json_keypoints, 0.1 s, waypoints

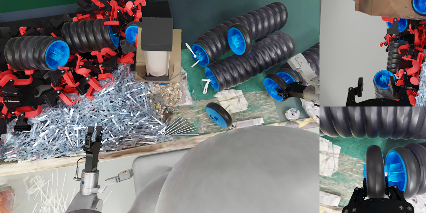R 332 -464 121, 47 5 -88, 37 -92 14, 31. L 269 272 204, 94 -25 24, 20 -19 -96, 53. Camera 115 74 944, 26 -4 -96, -17 -99 0
{"right": {"points": [276.3, -469.7, 227.3, 322.8, -440.3, 117.7, 341.6, -486.9, 124.9]}, "left": {"points": [156.3, 301.9, 175.1, 276.0, 265.0, 169.1, 261.8, 279.0, 238.8]}}

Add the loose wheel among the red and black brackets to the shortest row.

{"right": {"points": [281.5, -484.8, 216.5, 331.3, -461.2, 108.2, 345.1, -495.5, 113.5]}, "left": {"points": [156.3, 302.8, 174.3, 275.8, 264.8, 168.1, 261.4, 279.0, 238.6]}}
